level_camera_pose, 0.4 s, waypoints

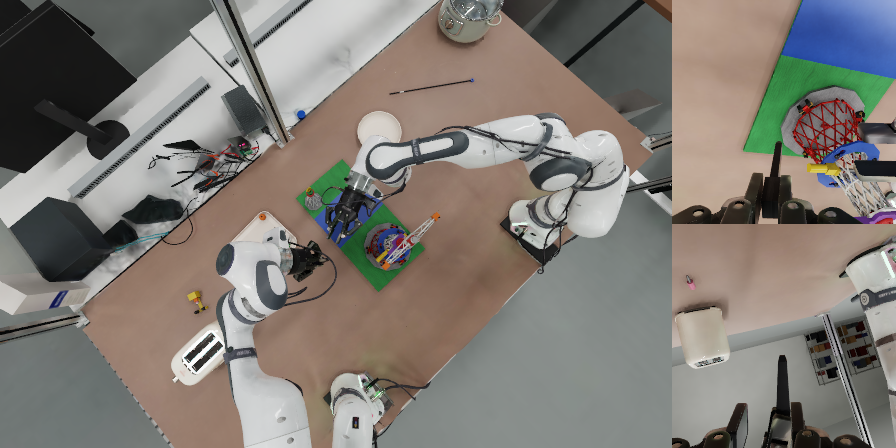R -10 901 78, -42 26 -87, 84 -25 -48, 30. L -53 881 1, 53 85 -1, 42 -25 88, 11. Camera 1181, 0 99 14, 100 0 0
R497725269458526413584475452030 L487720250553585499542475588011

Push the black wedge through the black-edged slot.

R501726272459526412584474453030 L487720251553585499541475588000
